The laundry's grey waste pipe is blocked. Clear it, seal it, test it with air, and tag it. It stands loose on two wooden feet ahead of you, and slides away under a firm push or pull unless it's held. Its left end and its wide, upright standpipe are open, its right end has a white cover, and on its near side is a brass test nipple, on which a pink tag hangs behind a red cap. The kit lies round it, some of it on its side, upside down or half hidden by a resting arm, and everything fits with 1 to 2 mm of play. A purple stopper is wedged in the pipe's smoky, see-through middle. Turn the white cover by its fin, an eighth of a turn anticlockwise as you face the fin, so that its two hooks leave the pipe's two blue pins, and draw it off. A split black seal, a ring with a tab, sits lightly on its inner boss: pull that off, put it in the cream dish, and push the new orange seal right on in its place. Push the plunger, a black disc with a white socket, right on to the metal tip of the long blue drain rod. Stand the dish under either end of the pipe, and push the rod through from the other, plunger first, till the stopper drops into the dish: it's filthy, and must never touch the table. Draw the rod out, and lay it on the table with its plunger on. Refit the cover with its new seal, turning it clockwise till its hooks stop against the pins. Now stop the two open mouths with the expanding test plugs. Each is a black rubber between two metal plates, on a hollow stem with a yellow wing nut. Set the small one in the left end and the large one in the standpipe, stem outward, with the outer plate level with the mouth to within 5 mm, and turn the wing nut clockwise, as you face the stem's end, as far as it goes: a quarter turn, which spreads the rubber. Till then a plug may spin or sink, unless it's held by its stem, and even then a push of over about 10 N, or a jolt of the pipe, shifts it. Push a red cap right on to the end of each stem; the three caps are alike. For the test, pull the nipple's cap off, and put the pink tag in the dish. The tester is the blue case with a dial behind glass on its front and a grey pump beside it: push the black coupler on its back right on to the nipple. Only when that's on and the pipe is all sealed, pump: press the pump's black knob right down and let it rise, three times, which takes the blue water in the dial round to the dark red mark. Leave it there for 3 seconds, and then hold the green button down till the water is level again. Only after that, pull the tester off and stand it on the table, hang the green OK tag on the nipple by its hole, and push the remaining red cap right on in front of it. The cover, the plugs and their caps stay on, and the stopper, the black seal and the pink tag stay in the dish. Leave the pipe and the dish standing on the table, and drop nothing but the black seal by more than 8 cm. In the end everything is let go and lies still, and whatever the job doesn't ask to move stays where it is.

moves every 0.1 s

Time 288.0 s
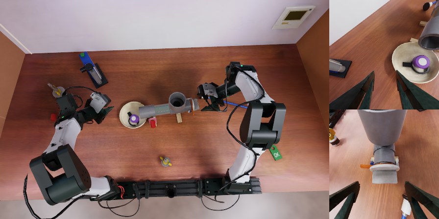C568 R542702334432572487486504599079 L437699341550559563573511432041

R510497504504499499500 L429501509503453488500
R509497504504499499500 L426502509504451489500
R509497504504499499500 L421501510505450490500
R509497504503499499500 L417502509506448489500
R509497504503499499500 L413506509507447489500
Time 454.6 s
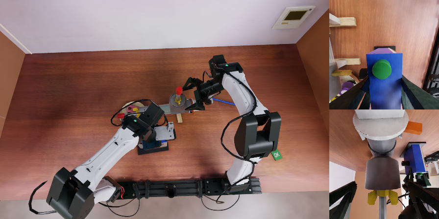C568 R518685339422562489513499401090 L495702296523597501517497402042

L503494507
L502494506
L502494505
L502494504
L502494504
L502494504
L502494503
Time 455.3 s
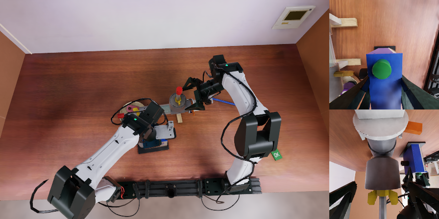C568 R518685339422562489513499401090 L495702297523597501517497402042

L502494503
L502495502
L502495502
R497502499 L502495502
R493504499 L502495502
R487509497499501500500 L502495502
R482513495 L502495502
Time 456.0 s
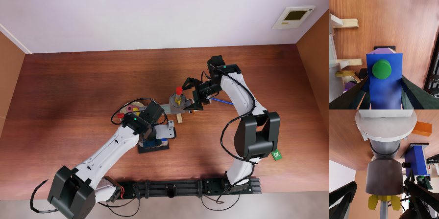C568 R516687339422561491513502401090 L495701297524597501517497402042

R481515494497501499500 L501496501
R484514494497500499500 L501497501
R489510495497500498500 L501497500
R493508496 L500497500
R496506498498501499476 L500497500
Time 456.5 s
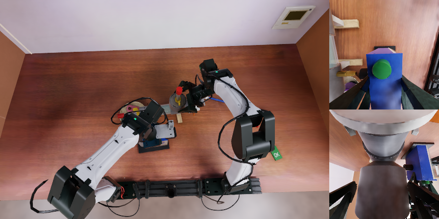C568 R510690338421561490514502401084 L495701297524597501517497401042

R498506499499501498476 L501497500
R499504498498501498488 L501497500
R499504499499500498493 L500497500
R499504500499500498493 L500497500
R499504500499500498493 L500497500
R499504500 L500497500
R499504500 L501497500
R501512500498500496490 L500497500
R503519500496501494490 L500497500
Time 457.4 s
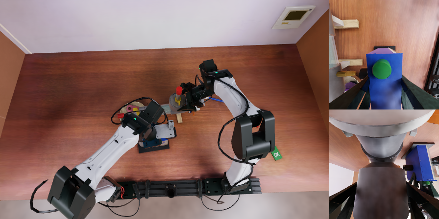C568 R510690338421561490513501401074 L495701297524597502517497401042

R503520500496501494490 L500498500
R505525499495501492490 L500498500
R507528498495501491490 L500498500
R508531498495501490490 L500498500
R509534498494501488490 L500498500
R509534498494501488490 L500498500
R510536497494501488490 L500498500
R511539496493501487490 L500498500
R511541496492501486490 L500498500
R512542496492501486490 L500498500
R512543496492501486490
R512543496492501486490
R512543496492501486490
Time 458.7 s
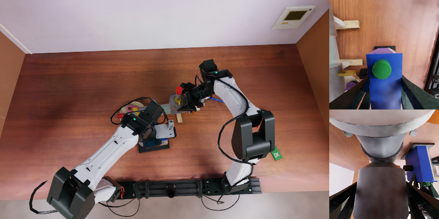C568 R510690338421561490513501401074 L495701297524597502517498401042

R512543496492501486490
R512543496492501486490
R512543496492501486490
R512543496492501486490
R512543496492501486490
R512543496492501486490
R512543496492501486490 L500501499
R512543496492501486490 L500503499
R512543496492501486490 L499504500
R512543496492501486490 L498506501
R512543496492501486490 L497507502
R512543496492501486490 L497506503
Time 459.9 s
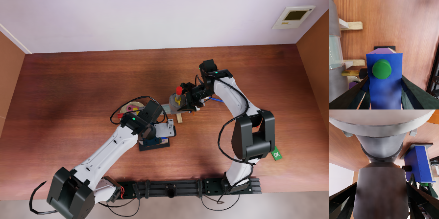C568 R510690338421561490513501401074 L495700299525597504517500402042

R512543496492501486490 L498507501
R512543496492501486490 L499507500
R512543496492501486490 L500507499
R512543496492501486490 L500507499
R512543496492501486490 L500507499
R512543496492501486490 L500507499
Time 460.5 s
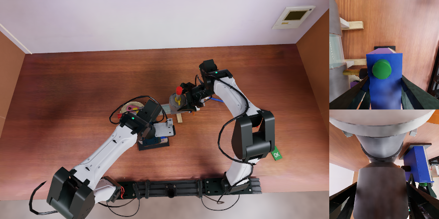C568 R510690338421561490513501401074 L495700300525597504517500401042

R512543496492501486490 L500507499
R512543496492501486490 L500505499
R512543496492501486490 L501503499
R512543496492501486490
R512543496492501486490
R512543496492501486490 L501501498
R512543496492501486490 L501501497
R512543496492501486490 L501501498
R512543496492501486490 L501502499
R512543496492501486490 L500502501
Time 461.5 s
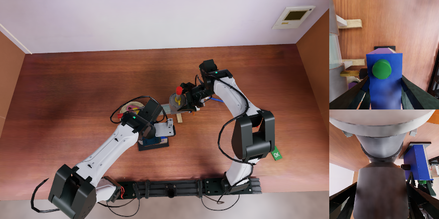C568 R510690338421561490513501401074 L495702300524597503517499401042

R512543496492501486490 L500502503
R512543496492501486490 L499501503
R512543496492501486490 L500500502
R512543496492501486490
R512543496492501486490
R512543496492501486490
R512543496492501486490
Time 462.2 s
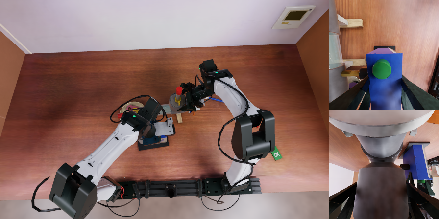C568 R510690338421561490513501401074 L495702301524597503518499402042

R512543496492501486490
R512543496492501486490
R512543496492501486490
R512543496492501486490
R512543496492501486490 L500500500
R512543496492501486490 L500500501
R512543496492501486490 L500500504
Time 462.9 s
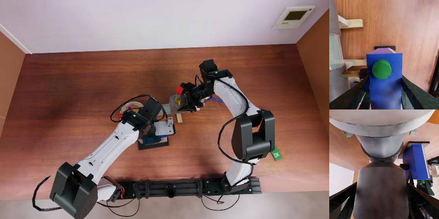C568 R510690338421561490513501401074 L495702301524597503517499401042

R512543496492501486490 L499500505
R512543496492501486490 L499500507
R512543496492501486490 L499500508
R512543496492501486490 L498500509501500501490
R512543496492501486490 L497500511
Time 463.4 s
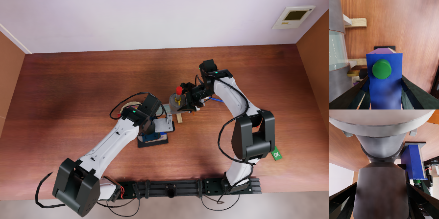C568 R510690338421561490513501401074 L494702304524597502517498402042

R512543496492501486490 L496499513504500502490
R512543496492501486490 L494498517506499503490
R512543496492501486490 L494498517506499503490
R512543496492501486490 L493498520508498504490
R512543496492501486490 L493497522509498504490
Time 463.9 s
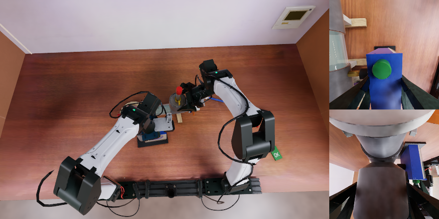C568 R510690338421561490513501401074 L494702304524597501517497401042

R512543496492501486490 L492496524510498505490
R512543496492501486490 L491496523510498505490
R512543496492501486490 L491495522510497505490
R512543496493501486490 L491494524511497505490
R512543495492501486490 L491494524511497505490
R512543495492501486490 L491493524511497505490
R512543495492501486490 L491493524511497505490
R512543495492501486490 L491493524511497505490
R512543495492501486490 L491493524511497505490
R512543495493501486490 L491493524511497505490
R512543495493501486490 L491493524511497505490
R512543495492501486490 L492493524511497505490
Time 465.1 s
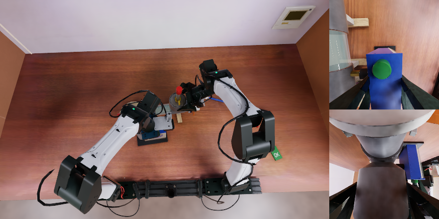C568 R510690338421561490513501401074 L494702306524597502517498401042

R512543495492501486490 L492494524511497505490
R512543495493501486490 L492493524511497505490
R512543495493501486490 L492499515508498505490
R512543495492501486490 L493504507505499505490
R512543495492501486490 L495505501502500504525
R512543495493501486490 L496507496499500503525
R512543495493501486490 L496500499501500502516
R512543495492501486490 L496493501503499501500
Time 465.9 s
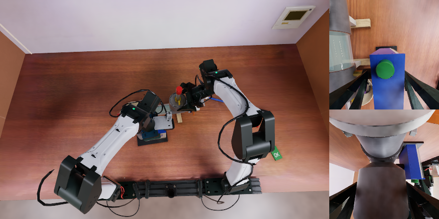C568 R510690338421561490513501401074 L494701307524597504516500401066

R512543495492501486490 L494486501503499501500
R512543495493501486490 L491482498
R512543495493501486490 L483472496502500504500
R512543495492501486490 L478466495502502507500
R512543495492501486490 L470459497502505512500
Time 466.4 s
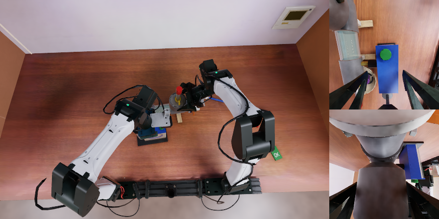C568 R510690338421561490513501401074 L490691306521598503515500401066

R512543495493501486490 L464456498501507517500
R512543495493501486490 L461462498501507519460
R512543495492501486490 L461472498501507519460
R512543495492501486490 L468495498499505517460
R512543495493501486490 L477510499498503513474
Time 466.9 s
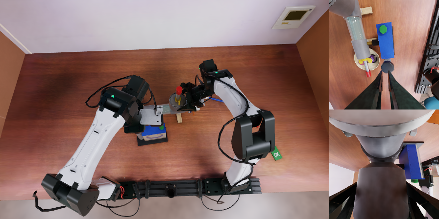C568 R510690338421561490513501401074 L479675305507600504507503400007

R512543495493501486490 L483518498497502511488
R512543495492501486490 L484519495496501510500
R512543495492501486490 L486519493495500509500
R512543495493501486490 L487522492495499508500
R512543495493501486490 L489524492495499507500
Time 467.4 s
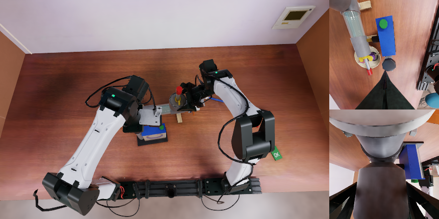C568 R510690338421561490513501401074 L477677306503600504505504400000

R512543495492501486490 L489524493495499507500
R512543495492501486490 L489520492495499506500
R512543495493501486490 L490517492496499506500
R512543495493501486490 L490516493496499506500
R512543495492501486490 L491515493496499506500
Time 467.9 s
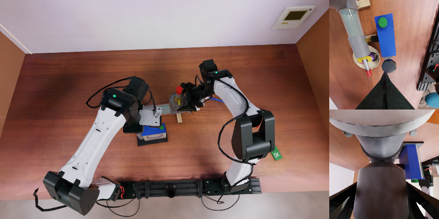C568 R510690338421561490513501401074 L477678306503600503505503400000

R512543495492501486490 L491515492496499506500
R512543495493501486490 L491515493496499506500
R512543495493501486490 L490515492496499506500
R512543495492501486490 L491515492496499506500
R512543495492501486490 L491515492496499506500
R512543495493501486490 L491515492496499506500
R512543495493501486490 L491515492496499506500
R512543495492501486490 L491515492496499506500
R512543495492501486490 L492511494497499505500
R512543495493501486490 L495507497498499504500
R512543495493501486490 L497504499
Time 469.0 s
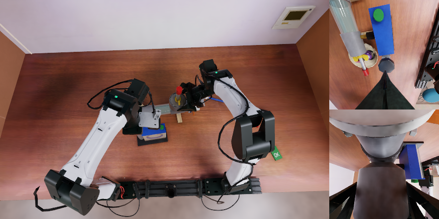C568 R510690338421561490513501401074 L475681304499600501505501400000

R512543495492501486490 L498503498
R512543495492501486490 L499503498
R512543495493501486490 L499503498
R512543495493501486490 L499503498
R512543495492501486490 L499503498
R512543495492501486490 L499503498
R512543495493501486490 L499503498
R512543495493501486490 L499503498
R512543495492501486490 L499503498
R512543495492501486490 L499503499
R512543495493501486490
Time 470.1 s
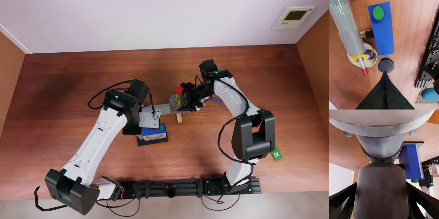C568 R510690338421561490513501401074 L474682304498600500506500400000

R512543495493501486490
R512543495493501486490
R512543495492501486490
R512543495492501486490 L500504499
R512543495493501486490 L500508499
R512543495493501486490 L500516500501500500500
R512543495492501486490 L500521501
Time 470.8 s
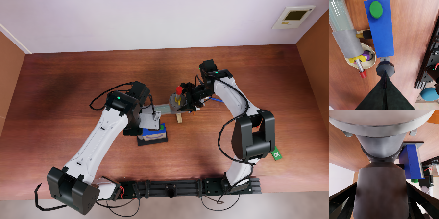C568 R510690338421561490513501401074 L474687304497600499506499400000

R512543495492501486490 L499514500
R512543495493501486490 L499512499
R512543495493501486490 L499512498
R512543495492501486490 L498513498
R512543495492501486490 L498510498
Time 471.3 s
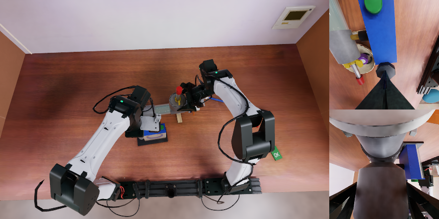C568 R510690338421561490513501401074 L474693304497600499506499400000

R512543495493501486490 L498509497
R512543495493501486490 L498509496
R512543495492501486490 L498510496499500501500
R512543495492501486490 L497513495
R512543495493501486490 L497514495497500502500
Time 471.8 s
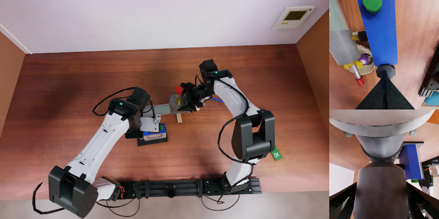C568 R510690338421561490513501401074 L474694304499600502506502400000

R512543495493501486490 L497515494496500502500
R512543495492501486490 L497516494496500502500
R512543495492501486490 L497516494496500502500
R512543495493501486490 L497516494495500502500
R512543495493501486490 L497516494495500503500
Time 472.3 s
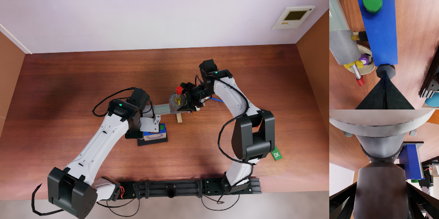C568 R510690338421561490513501401074 L474694304499600503506503400000

R512543495492501486490 L497516494495500503500
R512543495492501486490 L497516494495500503500
R512543495493501486490 L497516494495499503500
R512543495493501486490 L497516494495499503500
R512543495492501486490 L497516494495500503500
R512543495493501486490 L497512495495500502500
R512543495493501486490 L497507495495500502500
R512543495493501486490 L497496495496500502500
R512543495493501486490 L499485498497500501500
R512543495493501486490 L500474500
R512543495493501486490 L503465506503500499500
R512543495493501486490 L504467508504500498500
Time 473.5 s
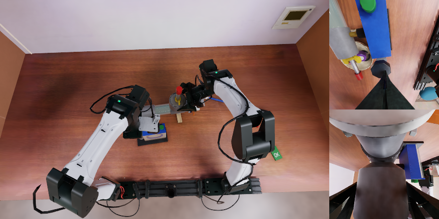C568 R510690338421561490513501401074 L473688302497600498506498400000

R512543495492501486490 L504471509505500498500
R512543495492501486490 L504480509504500498500
R512543495493501486490 L504487508504500498500
R512543495493501486490 L504497506503500498500
R512543495493501486490 L503504506503500498500
